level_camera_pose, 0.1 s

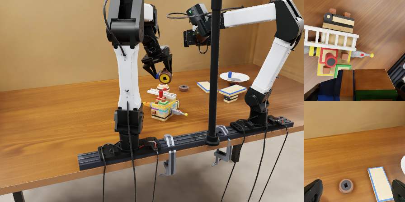R 193 244 1220, -3 44 90, 100 -4 6, 71. L 42 330 1020, 37 93 5, 87 -33 -35, 63. Camera 517, 0 40 92, 100 1 0
R548561555497544590600496506071 L511583505537593505587467465063

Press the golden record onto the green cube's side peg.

R548562556496545589600495507072 L508590501516599505587488452023
